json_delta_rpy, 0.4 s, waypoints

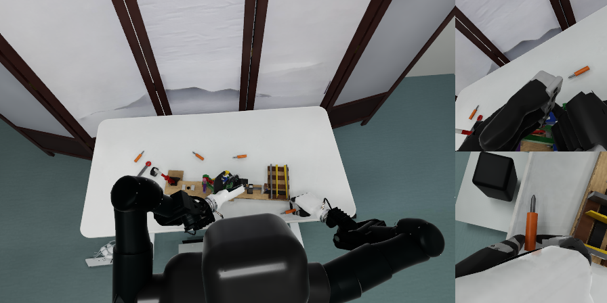R 280 -272 41, -12 48 -87, 97 25 1, 12, tips -18 144 184, -14 176 188, -25 143 149, -46 148 144, -68 151 138. L 397 -8 206, 89 15 -43, -10 -85 -51, 15, tips 45 122 189, 45 179 195, 49 130 149, 69 135 140, 89 138 130. Camera -7 12 1143, 47 -3 -88, -7 -100 0

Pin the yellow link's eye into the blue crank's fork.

{"right": {"position": {"x": 0.0, "y": -0.1, "z": 0.0}, "rotation": {"roll": 0.0, "pitch": 0.0, "yaw": -0.1}, "grip": 0.00, "thumb": {"thumb_x": 0.0, "thumb_y": -0.2, "thumb_z": 0.1}, "middle": {"middle_x": 0.0, "middle_y": 0.0, "middle_z": -0.1}}, "left": {"position": {"x": -0.9, "y": 0.2, "z": -5.9}, "rotation": {"roll": 0.5, "pitch": 0.2, "yaw": 0.5}, "grip": 0.00, "thumb": {"thumb_x": 0.0, "thumb_y": -0.1, "thumb_z": 0.0}, "index": {"index_x": 0.0, "index_y": -0.3, "index_z": 0.0}}}
